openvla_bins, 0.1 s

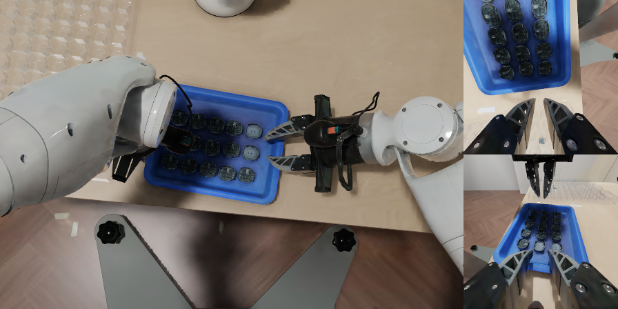R 64 -8 843, -81 9 58, 1 -98 18, 33. L -148 -22 829, -12 15 98, -30 94 -18, 13. Camera 869, 2 -18 -98

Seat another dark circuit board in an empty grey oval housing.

128 128 128 128 128 128 95 118 124 129 128 132 157 43
